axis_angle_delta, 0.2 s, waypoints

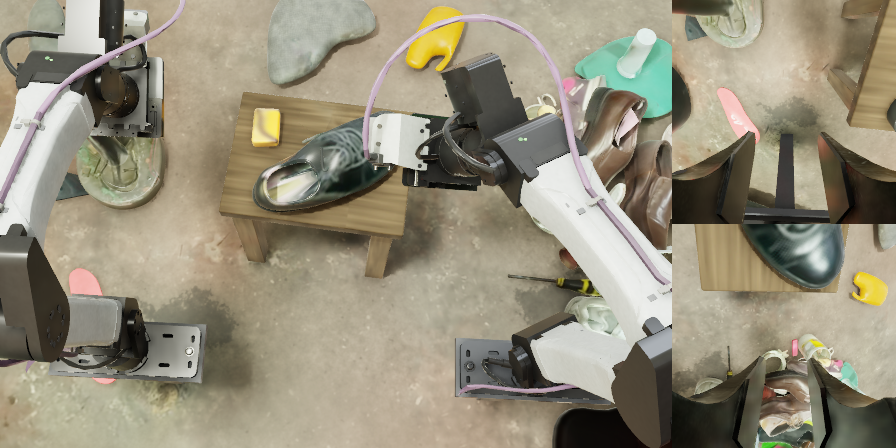R 257 -134 431, 31 41 -86, 94 -2 33, 34. L 286 279 414, 39 3 -92, 2 -100 -3, 51. Camera -115 -15 1292, 30 2 -95, 5 -100 0

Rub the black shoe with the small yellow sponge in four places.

right position: -0.5 -0.2 -0.2; rotation: 0.24 0.95 -0.21 1.0; gripper: 3.4
left position: 0.5 -0.4 0.6; rotation: -0.58 -0.67 -0.45 2.4; gripper: 5.2
